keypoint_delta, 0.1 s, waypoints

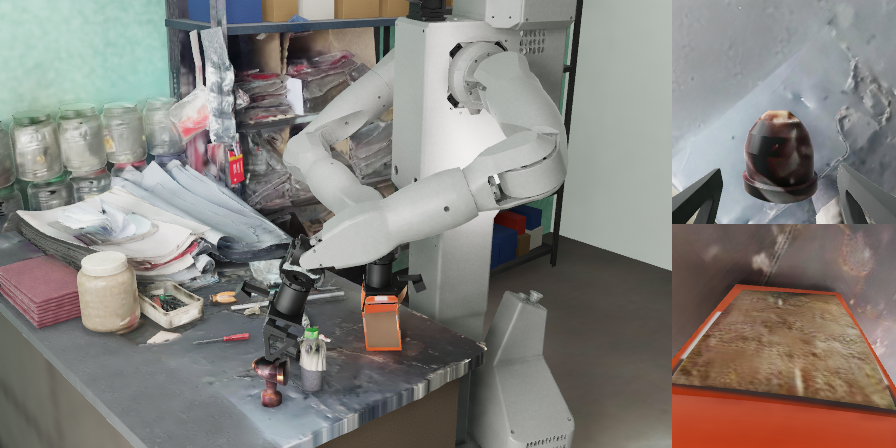R 96 821 1620, -1 100 -1, 3 -1 -100, 11. L -124 755 1375, -35 93 4, 6 -2 100, 71. Camera 885, 0 34 94, 100 0 0

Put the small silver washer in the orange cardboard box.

R499516501502500491501501514 L524454466496501502497499493
